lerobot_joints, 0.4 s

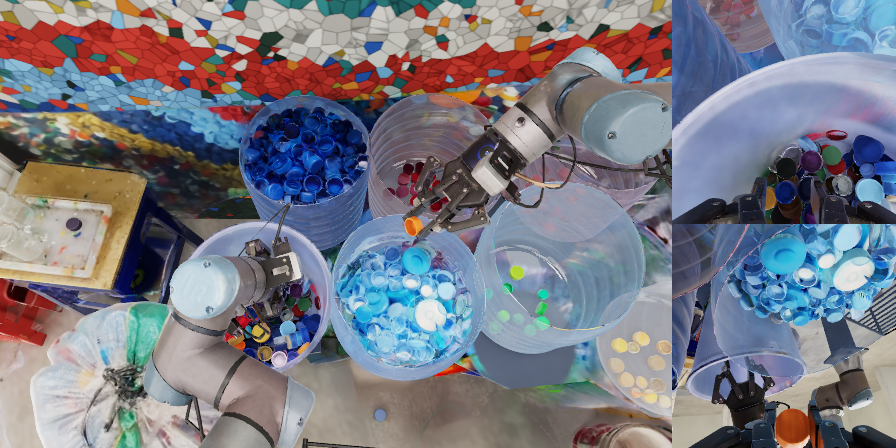R joints 81 -74 75 -54 -45 -128, 521 -142 380, -30 77 -56, -95 -29 11, 28. L joints 50 -80 110 -141 -91 -131, 547 100 193, 26 -23 -94, -96 -6 -26, 40. Camera 299 41 1005, 37 -9 -92, -23 -97 0
{"right_j1.pos": 80.5, "right_j2.pos": -74.1, "right_j3.pos": 75.1, "right_j4.pos": -54.2, "right_j5.pos": -44.9, "right_j6.pos": -127.7, "right_grip.pos": 32, "left_j1.pos": 50.4, "left_j2.pos": -80.0, "left_j3.pos": 109.7, "left_j4.pos": -140.5, "left_j5.pos": -90.9, "left_j6.pos": -130.7, "left_grip.pos": 45}

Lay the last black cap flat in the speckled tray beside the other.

{"right_j1.pos": 79.1, "right_j2.pos": -74.1, "right_j3.pos": 71.9, "right_j4.pos": -54.8, "right_j5.pos": -50.5, "right_j6.pos": -123.9, "right_grip.pos": 0, "left_j1.pos": 50.8, "left_j2.pos": -75.6, "left_j3.pos": 107.4, "left_j4.pos": -138.2, "left_j5.pos": -90.2, "left_j6.pos": -145.4, "left_grip.pos": 46}
